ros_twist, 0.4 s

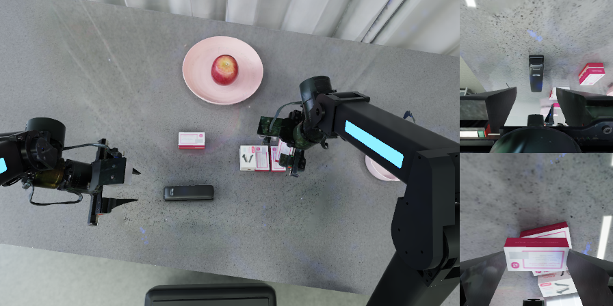R 396 -173 54, 6 17 -98, -97 25 -2, 65. L 285 178 102, 2 -70 -72, 100 3 0, 56. Camera 150 7 715, 33 -6 -94, 0 -100 6

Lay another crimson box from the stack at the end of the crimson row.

right_twist: {linear: {x: -0.006, y: -0.055, z: -0.027}, angular: {x: 0.01, y: -0.01, z: 0.43}}
right_gripper: {position: 0.062}
left_twist: {linear: {x: 0.000, y: 0.000, z: 0.000}, angular: {x: 0.00, y: 0.00, z: 0.00}}
left_gripper: {position: 0.056}
